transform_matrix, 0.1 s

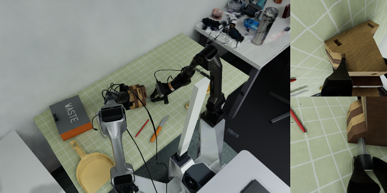R 298 -135 25, 40 61 -68, 91 -37 20, 27. L 362 -15 83, 25 -67 -70, 76 -32 57, 64. Camera -321 443 1147, 47 -39 -79, -64 -77 0
right matrix: 0.129 0.906 0.403 0.298 0.697 -0.372 0.613 -0.135 0.705 0.201 -0.680 0.025; gripper: 0.027
left matrix: 0.602 0.759 0.247 0.362 0.674 -0.317 -0.668 -0.015 -0.428 0.569 -0.702 0.083; gripper: 0.064

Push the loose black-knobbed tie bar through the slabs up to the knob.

right matrix: 0.139 0.904 0.404 0.303 0.691 -0.380 0.614 -0.125 0.709 0.194 -0.678 0.025; gripper: 0.016
left matrix: 0.602 0.760 0.246 0.361 0.673 -0.317 -0.668 -0.015 -0.429 0.568 -0.702 0.083; gripper: 0.053
